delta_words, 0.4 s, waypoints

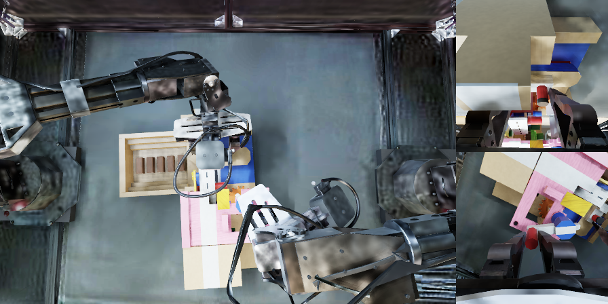R 62 477 -77, 0 100 -1, -49 1 87, 16. L -24 602 69, 5 86 -51, 100 -1 7, 46. Camera 699, 0 99 12, 100 0 0

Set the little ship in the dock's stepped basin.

R left 2 away 3 tipaway 0 close 16 L left 18 down 1 near 5 tipaway 0 close 46
